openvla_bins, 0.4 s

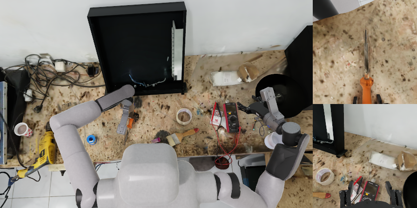R 414 -13 1099, -33 -47 82, 91 -38 15, 70. L -142 87 1356, -1 47 88, -98 -19 9, 43. Camera 1312, -2 -36 -93

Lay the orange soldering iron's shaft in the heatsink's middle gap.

128 128 128 128 128 128 255 128 129 130 127 127 129 0
